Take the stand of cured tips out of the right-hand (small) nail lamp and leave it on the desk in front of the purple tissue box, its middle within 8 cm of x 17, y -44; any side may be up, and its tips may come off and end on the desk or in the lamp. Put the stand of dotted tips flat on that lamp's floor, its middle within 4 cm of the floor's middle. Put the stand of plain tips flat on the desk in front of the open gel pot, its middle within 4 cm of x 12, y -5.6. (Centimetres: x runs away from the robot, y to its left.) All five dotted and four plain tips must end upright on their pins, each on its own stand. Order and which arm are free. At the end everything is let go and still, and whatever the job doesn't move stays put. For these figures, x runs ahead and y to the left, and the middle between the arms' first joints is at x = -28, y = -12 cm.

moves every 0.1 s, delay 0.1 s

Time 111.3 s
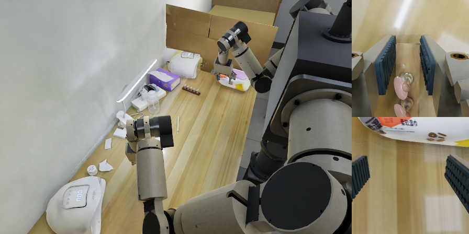C546 R569677493520586546591500460064e600649448 L478690374500596527600499504021e499632296

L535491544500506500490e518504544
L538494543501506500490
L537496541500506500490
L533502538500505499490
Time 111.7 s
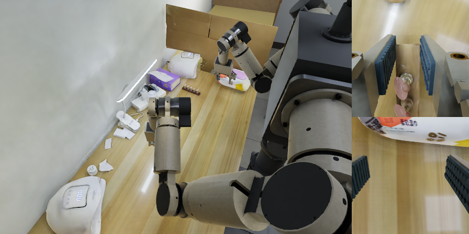C546 R569677493520586546591500460064e600649448 L491687390501596527600500496020e505633310

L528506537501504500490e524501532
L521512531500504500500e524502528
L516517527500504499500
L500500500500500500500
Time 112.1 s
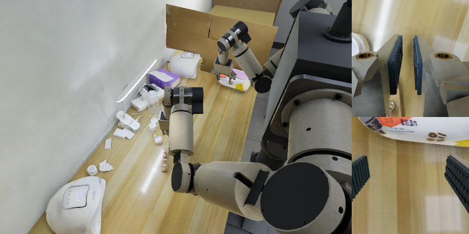C546 R569677493520586546591500460064e600649448 L503692407504596527599499489010e513632323

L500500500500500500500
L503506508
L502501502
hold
